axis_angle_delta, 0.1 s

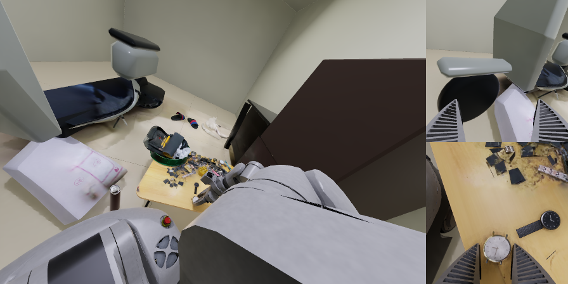R 148 -438 24, 25 9 -96, 34 -94 0, 49. L 347 259 234, 94 -3 -34, 9 -94 32, 119. Base. Head -52 45. Camera 38 -29 653, 39 -77 -51, -66 -62 43

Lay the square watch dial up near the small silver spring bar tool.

right position: 0.2 0.2 0.5; rotation: 0.30 -0.68 0.67 0.2
left position: 0.0 0.0 0.0; gripper: 11.9
base: 0.0 0.0 0.0
